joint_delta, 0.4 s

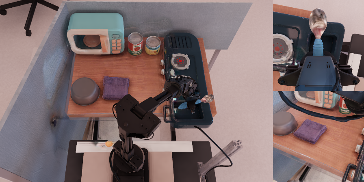R joints -42 0 32 -16 46 45, 194 -221 94, 4 -30 -95, -98 -18 1, 23. Camera -199 -7 891, 49 -2 -87, -1 -100 2

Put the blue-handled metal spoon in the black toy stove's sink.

R486540524461442617477
